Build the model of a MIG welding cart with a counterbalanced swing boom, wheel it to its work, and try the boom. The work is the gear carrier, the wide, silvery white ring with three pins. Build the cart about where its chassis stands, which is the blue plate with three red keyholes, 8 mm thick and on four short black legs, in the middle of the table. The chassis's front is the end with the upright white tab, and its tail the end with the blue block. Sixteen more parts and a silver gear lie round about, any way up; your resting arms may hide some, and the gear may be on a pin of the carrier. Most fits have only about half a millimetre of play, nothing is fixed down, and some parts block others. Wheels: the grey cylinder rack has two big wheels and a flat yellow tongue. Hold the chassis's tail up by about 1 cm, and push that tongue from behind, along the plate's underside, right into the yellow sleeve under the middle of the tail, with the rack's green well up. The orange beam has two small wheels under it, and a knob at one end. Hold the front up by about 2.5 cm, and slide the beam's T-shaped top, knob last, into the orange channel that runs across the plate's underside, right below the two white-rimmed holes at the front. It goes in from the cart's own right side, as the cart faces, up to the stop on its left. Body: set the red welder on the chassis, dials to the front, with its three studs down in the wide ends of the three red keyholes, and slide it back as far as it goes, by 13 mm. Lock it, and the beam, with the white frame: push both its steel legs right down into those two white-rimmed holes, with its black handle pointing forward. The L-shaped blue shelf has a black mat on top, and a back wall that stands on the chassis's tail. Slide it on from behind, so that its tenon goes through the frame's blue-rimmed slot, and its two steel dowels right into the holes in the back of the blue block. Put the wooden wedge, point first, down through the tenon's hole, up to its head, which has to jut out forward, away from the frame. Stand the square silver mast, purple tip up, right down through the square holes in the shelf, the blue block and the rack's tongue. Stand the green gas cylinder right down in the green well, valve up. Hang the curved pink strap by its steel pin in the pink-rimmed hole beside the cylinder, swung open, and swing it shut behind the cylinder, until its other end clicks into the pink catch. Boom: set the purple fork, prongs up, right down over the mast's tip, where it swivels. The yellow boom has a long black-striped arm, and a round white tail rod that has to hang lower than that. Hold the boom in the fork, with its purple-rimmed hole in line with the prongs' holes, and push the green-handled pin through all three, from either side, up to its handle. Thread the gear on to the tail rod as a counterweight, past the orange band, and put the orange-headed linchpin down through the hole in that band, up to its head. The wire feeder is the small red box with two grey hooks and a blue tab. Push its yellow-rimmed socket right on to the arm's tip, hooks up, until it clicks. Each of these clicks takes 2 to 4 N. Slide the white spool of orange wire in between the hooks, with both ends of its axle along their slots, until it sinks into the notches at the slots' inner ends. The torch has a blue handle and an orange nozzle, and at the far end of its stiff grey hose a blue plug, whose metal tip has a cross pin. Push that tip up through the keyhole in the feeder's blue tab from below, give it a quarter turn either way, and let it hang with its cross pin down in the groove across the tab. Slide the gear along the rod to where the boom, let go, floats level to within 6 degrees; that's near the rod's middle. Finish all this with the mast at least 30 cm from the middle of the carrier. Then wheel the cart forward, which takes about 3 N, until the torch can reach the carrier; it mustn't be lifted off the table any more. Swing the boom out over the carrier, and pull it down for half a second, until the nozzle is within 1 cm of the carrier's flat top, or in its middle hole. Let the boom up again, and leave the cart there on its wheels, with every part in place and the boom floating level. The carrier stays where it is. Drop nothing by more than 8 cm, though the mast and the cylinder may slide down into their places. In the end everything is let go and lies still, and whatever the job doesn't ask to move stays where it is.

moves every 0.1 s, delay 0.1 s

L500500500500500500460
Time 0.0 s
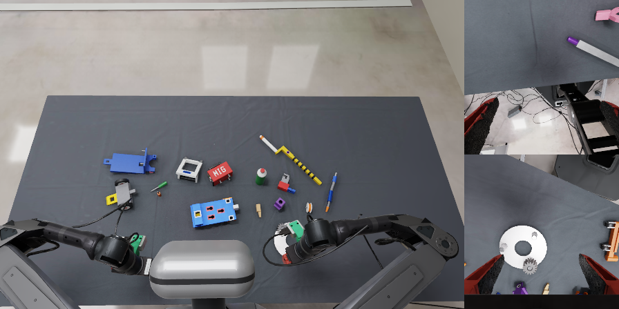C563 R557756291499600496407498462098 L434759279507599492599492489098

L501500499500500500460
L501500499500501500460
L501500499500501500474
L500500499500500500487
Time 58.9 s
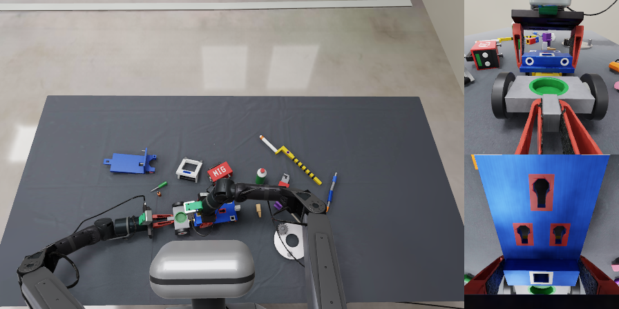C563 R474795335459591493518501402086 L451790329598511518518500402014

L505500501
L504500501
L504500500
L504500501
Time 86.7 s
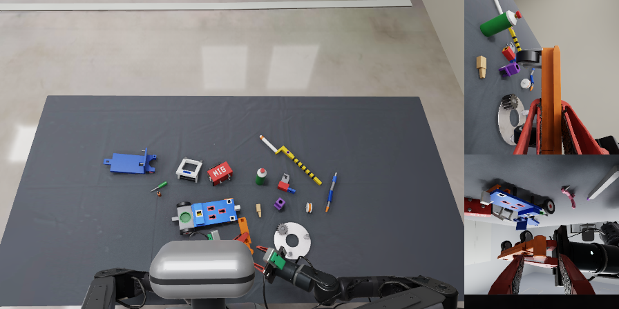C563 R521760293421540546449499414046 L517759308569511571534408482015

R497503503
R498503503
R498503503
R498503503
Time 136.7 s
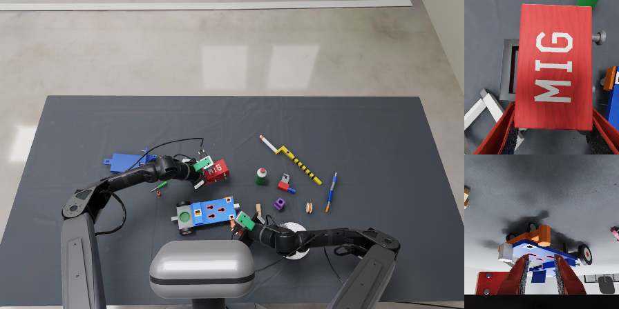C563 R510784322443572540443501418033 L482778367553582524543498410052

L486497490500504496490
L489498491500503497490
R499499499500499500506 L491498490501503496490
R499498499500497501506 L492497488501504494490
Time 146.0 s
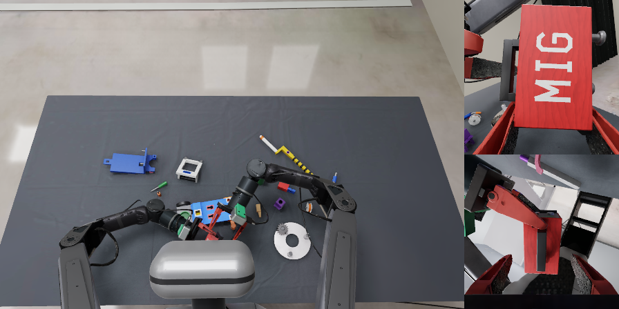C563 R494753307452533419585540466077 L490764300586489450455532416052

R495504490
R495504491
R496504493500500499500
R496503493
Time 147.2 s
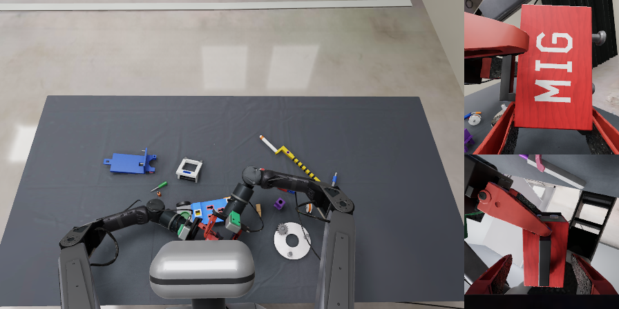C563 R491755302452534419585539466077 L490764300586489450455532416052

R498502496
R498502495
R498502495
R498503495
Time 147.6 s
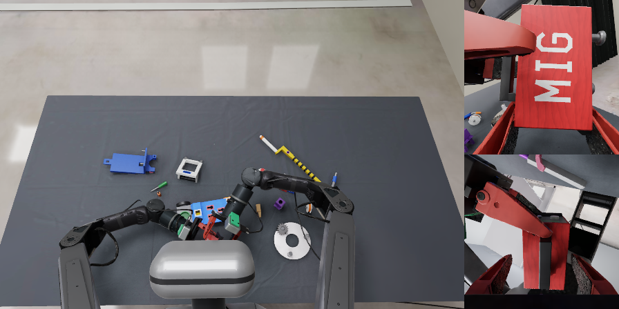C563 R490755301452534419585539465077 L490764300586489450455532416052

R498502496
R499502496
R499502496
R498503495
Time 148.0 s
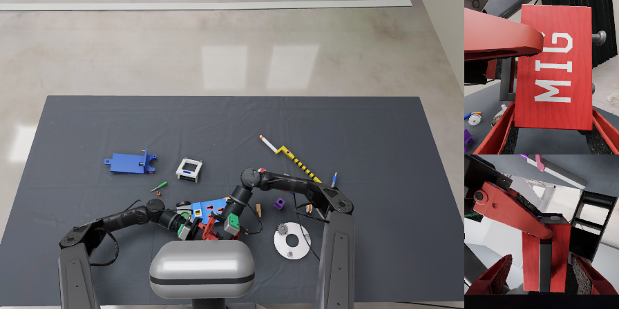C563 R490756300452534419585539466077 L490764300586489450455532416052

R498503495
R499502496
R499502497
R499501497
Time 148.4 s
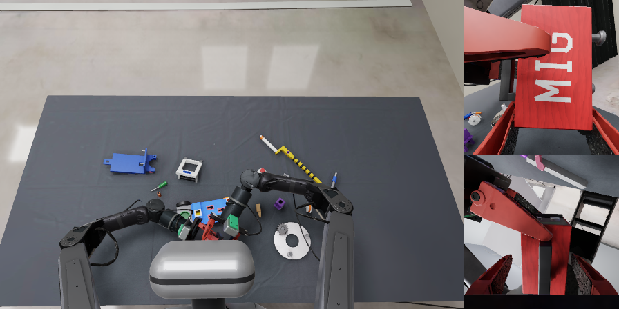C563 R489756299452534419585539466077 L490764300586489450455532416052

R499501497500500500460
R500501498500500500460
R500501499500500500460
R498500501500501500460
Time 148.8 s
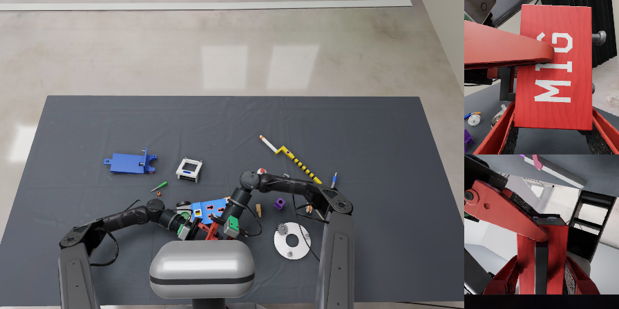C563 R490757298453534419586539466052 L490764300586489449455531417052

R498500501500501500460
R498500501500501500460
hold
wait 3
L501500500500500500514
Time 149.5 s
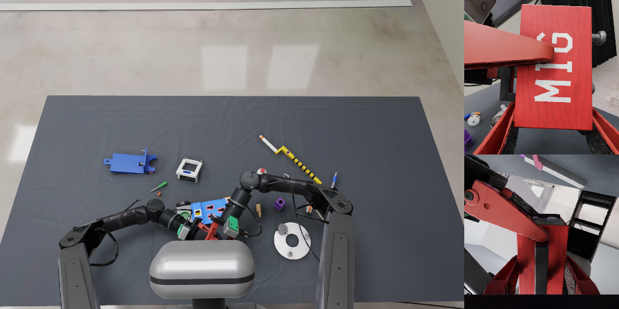C563 R490757298453534419586539466052 L490764300585489449455531417052

L500500500500500500512
L500500500500500500510
R505499497
R504499498
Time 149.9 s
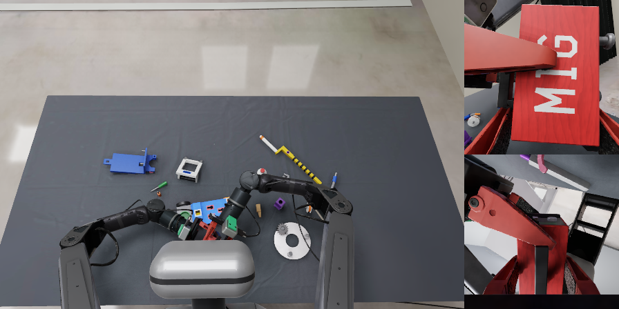C563 R488757299451534420585540465052 L490763300585488449455531417062

R503499499
L495501503
L492502505
L490502506
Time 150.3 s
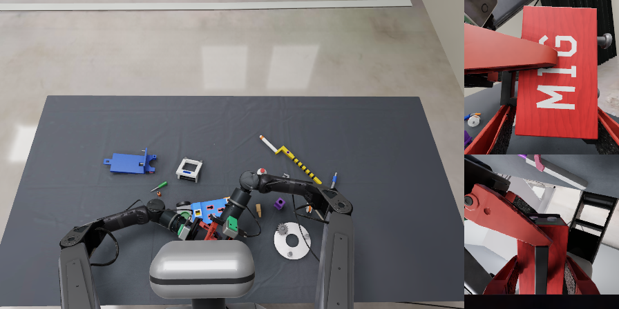C563 R489757298452534419585539465052 L490763300585488449455532417062

L493501505
L493502505
L492503505
L490503506
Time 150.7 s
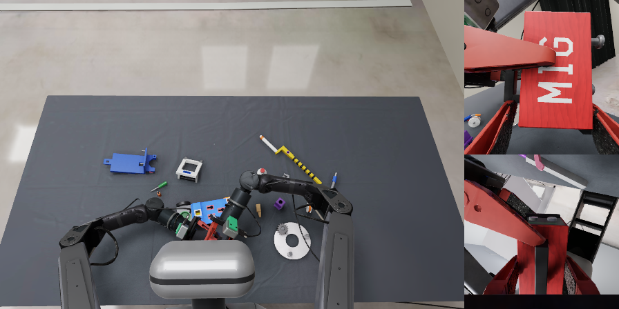C563 R489757298452534419585539466052 L489763301585488448454532417062

L491503506
L492503506
L492502505
L493502505
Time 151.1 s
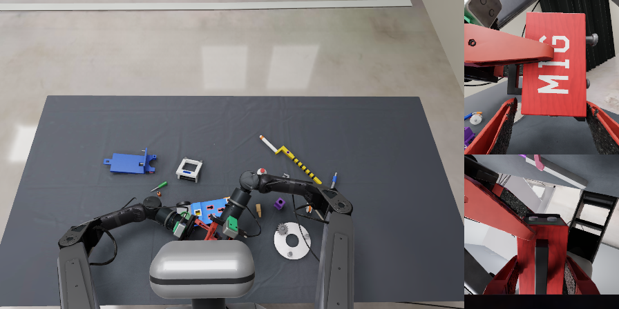C563 R489757298452534419585539466052 L486763302585488448454532417062

L493502505
L493503505
L494502503
L495502503
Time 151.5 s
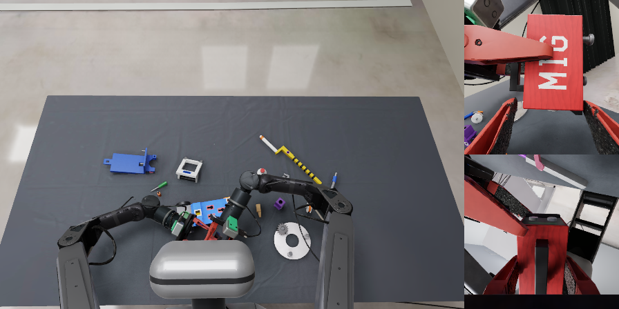C563 R489757298452534419585539466052 L485764303585488448454532417062

L495502503
L495502504
L495502504
L495502503
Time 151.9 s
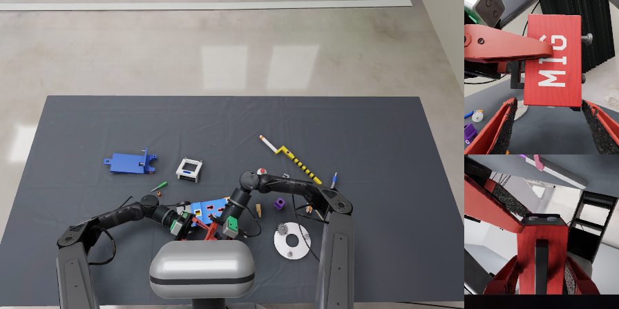C563 R489757298452534419585539466052 L484764304585488448454532417062

L495502503
L494502503
L494502504
L494502504
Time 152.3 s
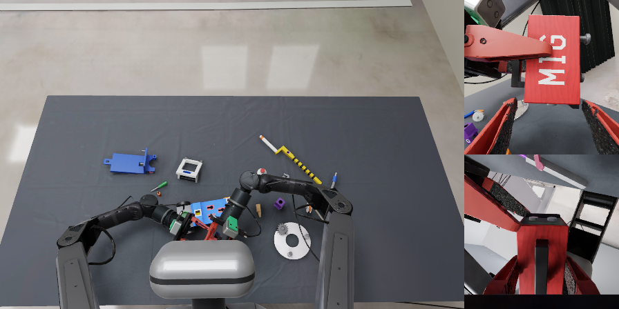C563 R489757298452534419585539466052 L483764304585488448454532417062

L495502504
L495502503
L495502503
L495502503
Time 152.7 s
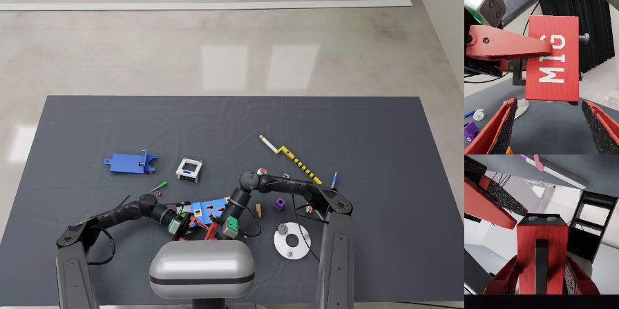C563 R489757298452534419585539466052 L482764304585488448454532417062

L496502502
L497501502
L497501502
L497501502
L498501501
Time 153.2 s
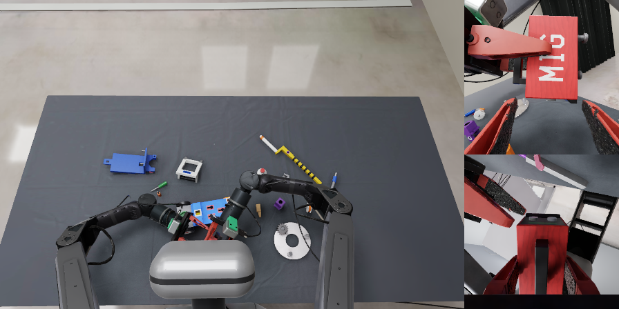C563 R489757298452534419585539466052 L482764305585488449454532417062

hold
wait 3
L496501500498502504500
L492501500496504508500
L488502502495506512500
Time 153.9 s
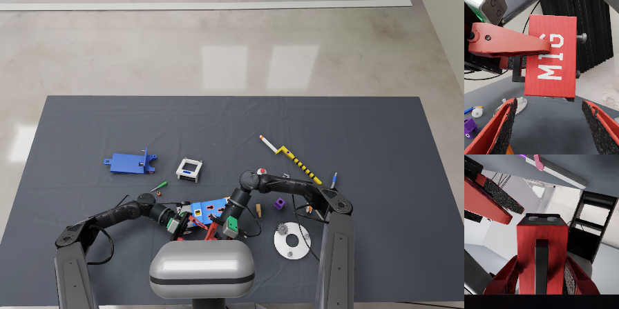C563 R489757298452534419585539466052 L481765305585490448452528417062

L486502502495507515500
L488502503495507516500
L489501503495506516500
L490502503495505517500
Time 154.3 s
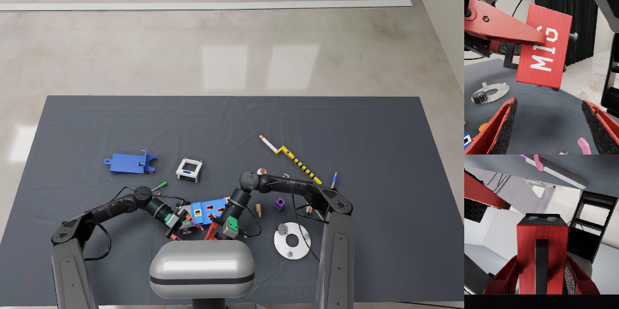C563 R489757298452534419585539466052 L476766305581500441441512420062

L491502502496505518500
L491501502496505518500
L492500502496504518500
L493500501497503518500
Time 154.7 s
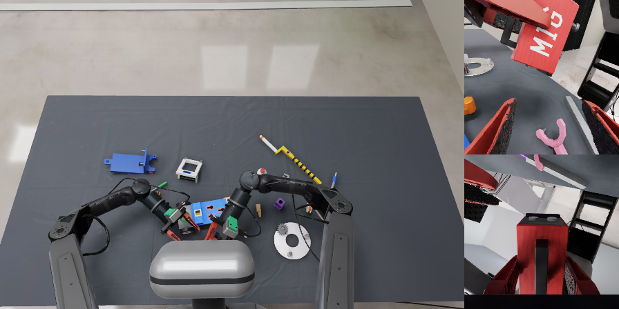C563 R489757298452534419585539466052 L471768306574517435437486424062

L494500500498503518500
L494500501498501518500
L494500502499500518500
L494501502499499519500
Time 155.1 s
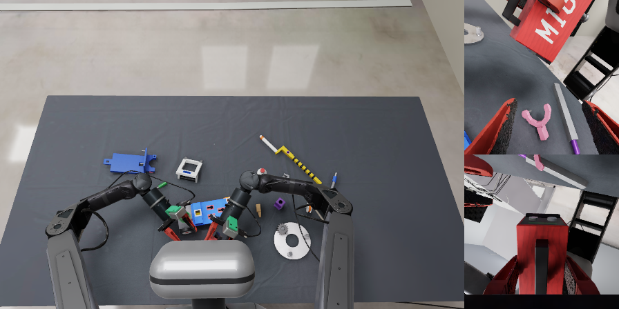C563 R489757298452534419585539466052 L468769307566533432442465427062

L495501502499498519500
L495501501500497518500
L495500501501497518500
L495500502502495518500
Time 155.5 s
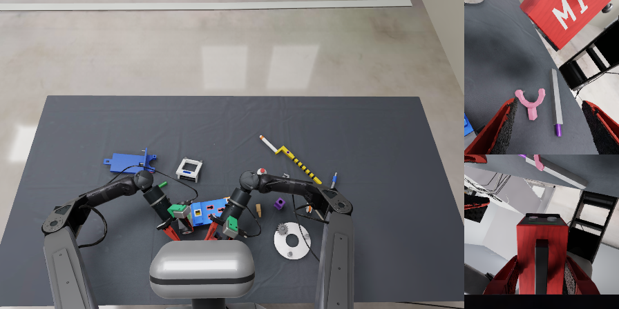C563 R489757298452534419585539466052 L466770307557548434457449426062

L497500503502494517500
L497501503502492516500
L498501502503492516500
L498501502504491515500
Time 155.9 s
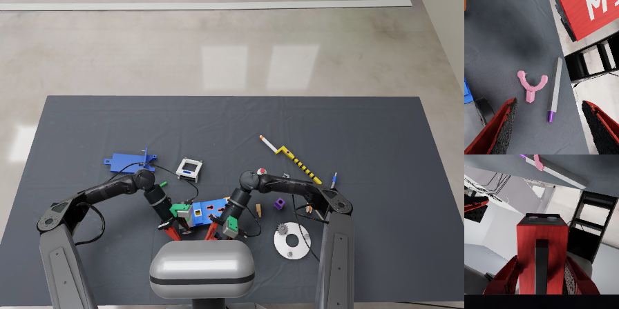C563 R489757298452534419585539466052 L464771308549563439479441422062

L498500502504490515500
L498501502504488514500
L499501502505488513500
L499501502506487511500
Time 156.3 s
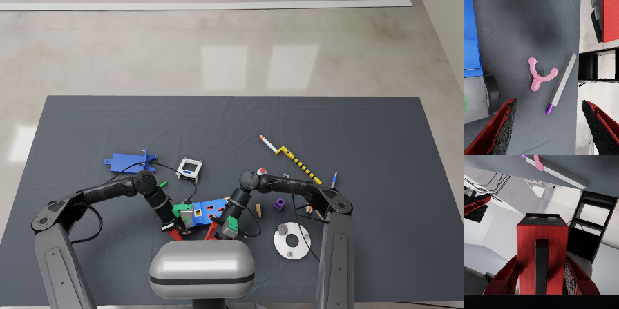C563 R489757298452534419585539466052 L463772309542576450506443418062

L500500502506486510500
L500500502506485509500
L501501502506485508500
L501501501506485507500
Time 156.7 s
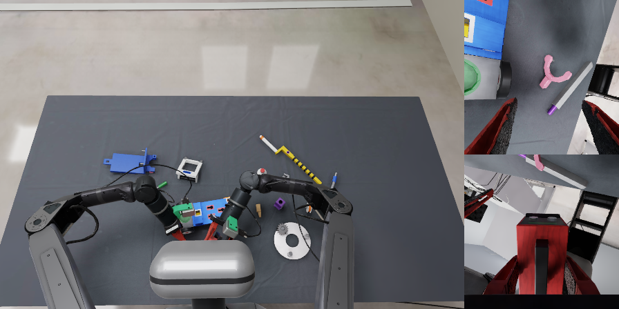C563 R489757298452534419585539466052 L462773310539585465533452419062

L502501501506484506500
R505499502500502498490 L501501500505486504500
R510498505501504496490 L501501499504489502500
R514497507503505495490 L500502499504490502500
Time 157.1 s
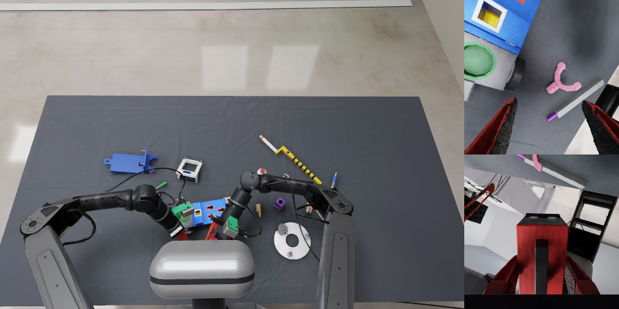C563 R490757299452535420586537464052 L462774312537591480554462425062

R511497506503503497490 L501501499503493501500
R510498506502504496490 L502501498502494500500
R511499507502505494490 L502502499502492500500
R513498508503506494490 L502502498502491500500
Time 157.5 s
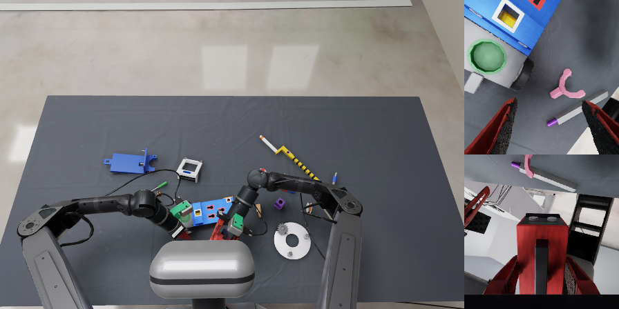C563 R494756301450540424586533461052 L462774313537592489563467430062

R514498509504507494490 L503502498502491500500
R509498506503504496490 L503501497501496500500
R508499507503505495490 L503501497502495499500
R509500509503507493490 L503501499503490498500
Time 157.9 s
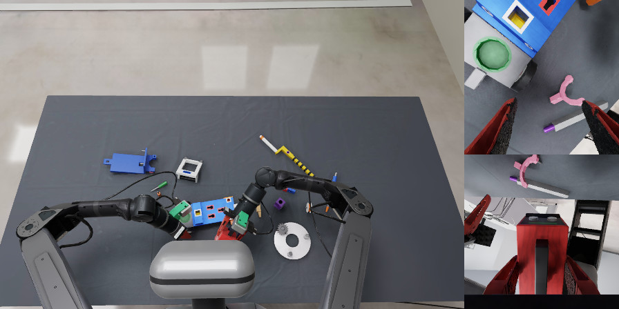C563 R499756304448547429585527455052 L463775313537593496571469437062

R511499510504508492490 L503502497503489498500
R509499508503506495490 L502502497502493499500
R507500508504506494490 L503502497502493498500
R507502511504508491490 L504502499503489497500
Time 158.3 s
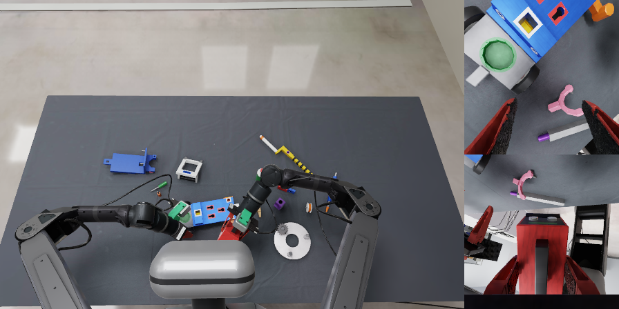C563 R502756307447555436583521448052 L464775314539592506578470445062

R508500512505508492490 L504503497502489497500
R508501513505509491490 L504503497502488496500
R507502513505510490490 L505503498503487495500
R505502511505508492490 L504503496502490496500
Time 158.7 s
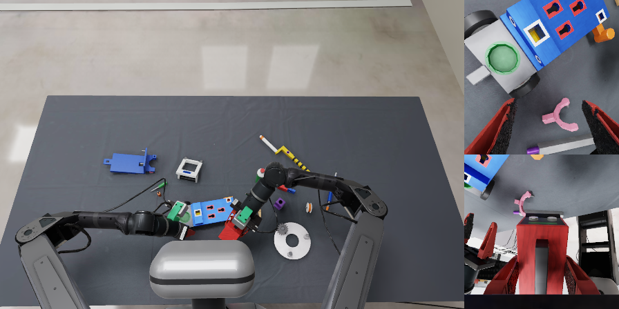C563 R505757312448566446578512439052 L465775315541589517586468459062

R504502511505508492490 L504504496502490495500
R503504513505510490490 L505503498503487493500
R502502511504507492490 L504504496501490494500
R501503510505507492490 L504504495501491493500
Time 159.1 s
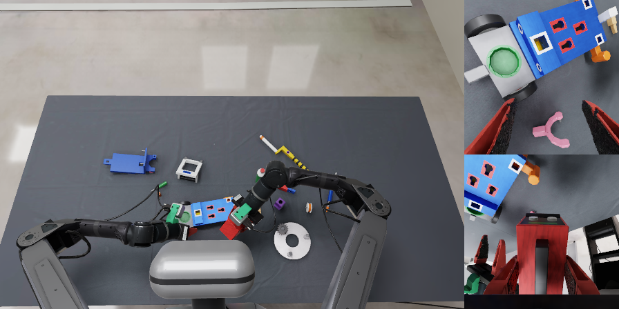C563 R507759317451576457571506430052 L467776316544585529589463472062

R500505512505509490490 L506503498502488491500
R499503509505506492490 L505503495500491493500
R496503509505506492490 L506504495500491493500
R496506511505508490490 L507502498501489491500
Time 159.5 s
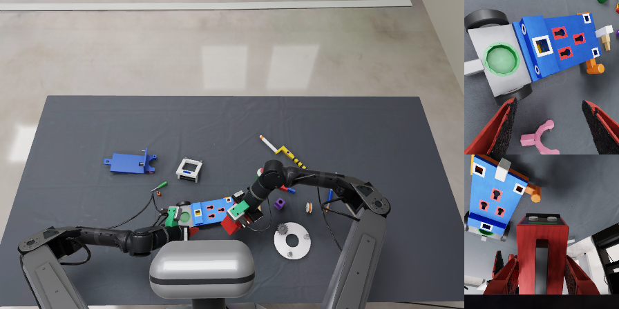C563 R508761321457584466562501422052 L468776316547580538588455484062

R495505510504506492490 L506503495501492492500
R494504509504506493490 L506503495500492492500
R493506512505508491490 L506503497500490490500
R493506511505506491490 L507503496500492491500
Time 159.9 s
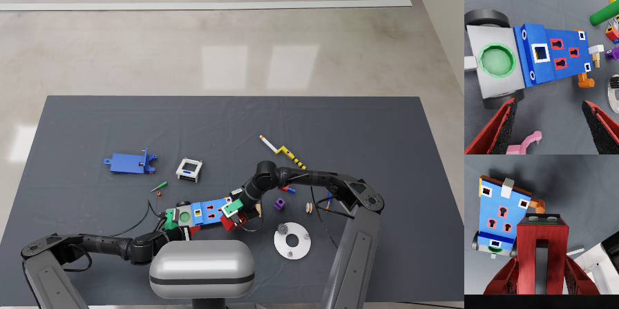C563 R507763324463589474554497416052 L470776317550574546585447493062

R491506510505506492490 L507504495500493491500
R490506512505507492490 L508502496500493489500
R490507513505507491490 L508503496500493489500
R492505507503504495490 L505503496499496494500
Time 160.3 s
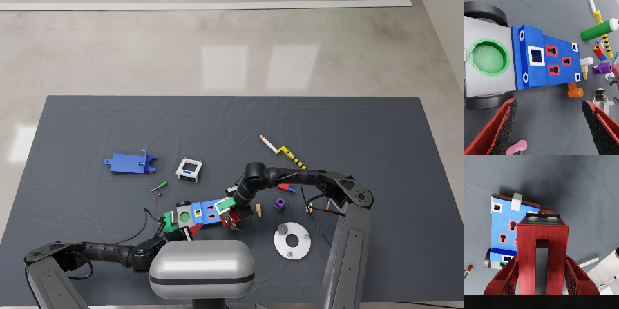C563 R505766329475595484542496410052 L472776318553565555576435503062

R490505506503503496490 L506503495499496494500
R490507508503506494490 L507501498500495491500
R488509510504507492490 L508503497499494490500
R488508507503505494490 L507503497499495492500
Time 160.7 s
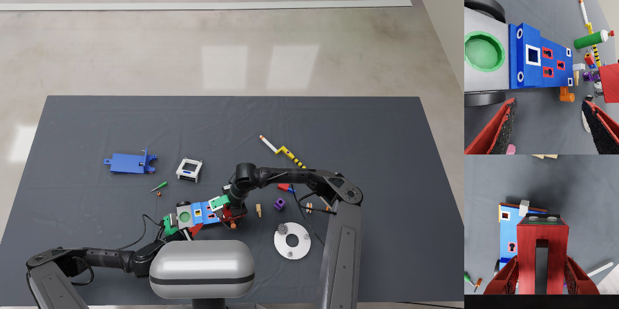C563 R503768332482598489534496406052 L474777318555559559568428508062

R488507506503503495490 L507502497499497493500
R489507507503504495490 L508501497499497492500
R488507507503504495490 L508501498500497493500
R488507505502504496490 L508502497500497494500
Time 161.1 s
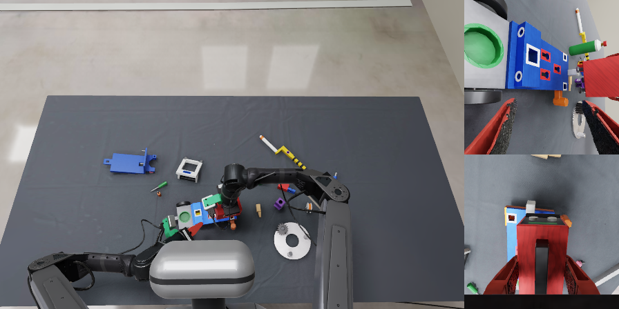C563 R499771335489599493528497404052 L475777319556553563561422512062

R489506505502503496490 L509501496499498493500
R490505505502503496490 L509501496499498494500
R493503503502502498490 L506501497499499496500
R493503502502501499490 L507500497499500496500
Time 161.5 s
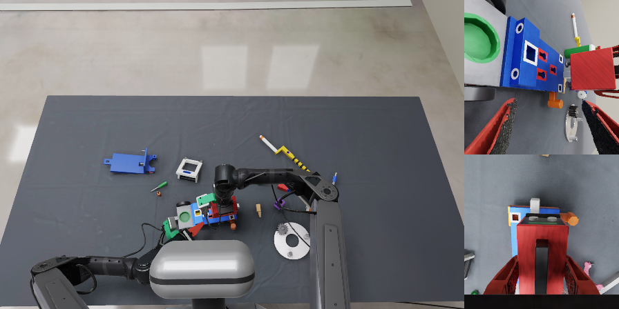C563 R496773336494600495523497403052 L476777318557549565555418514062

R494504504502501498490 L507500499500499495500
R493504504502501498490 L507500498500498495500
R492504503501502498490 L507501497499499495500
R494503503 L508500497499499495500
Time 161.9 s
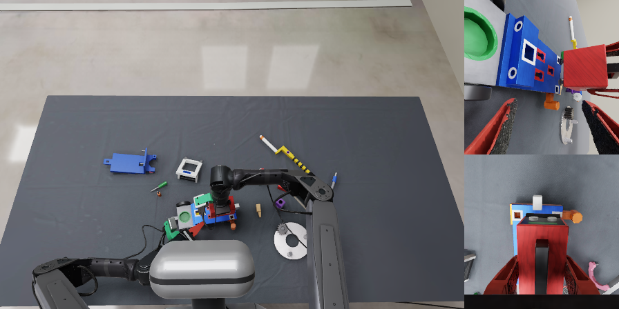C563 R494774337497600497521497402052 L477777319558546567550415515062

R494503503502501499490 L507500498500499496500
R495502503502501499490 L507500497500499496500
R495503502501501498490 L506500497499500496500
R496502503 L506500497499500496500
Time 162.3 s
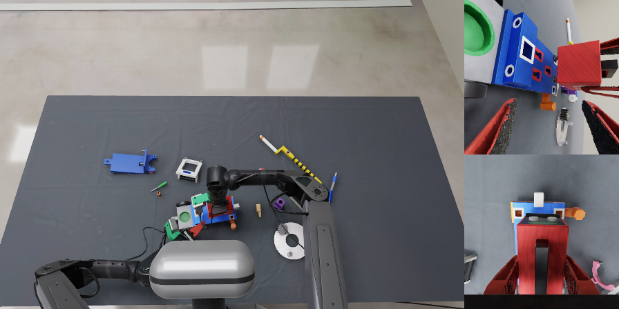C563 R493775337499600497519498402052 L478778319558544568546413516062

R495502503502501499490 L506500498500500497500
R496502503 L506500498500500497500
R497502502 L506500497499500497500
R498501502 L506500498499500497500
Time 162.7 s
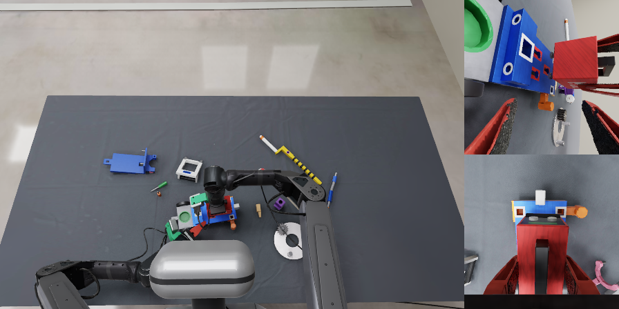C563 R492776338500600498518498402052 L479778319559542569543411517062

R499500502 L506499498500499496500
R499500502 L507499498500499496500
L507500496499500497500
L507500497499500497500
